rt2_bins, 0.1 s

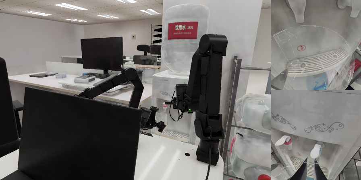R 321 -124 74, 92 28 -29, 30 -96 1, 10. L 332 -7 -82, 89 -33 -32, -34 -94 2, 73. Camera -551 -320 374, 85 47 -25, 48 -88 0

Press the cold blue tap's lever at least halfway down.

0 128 128 128 128 128 128 229 127 124 125 129 128 129 76
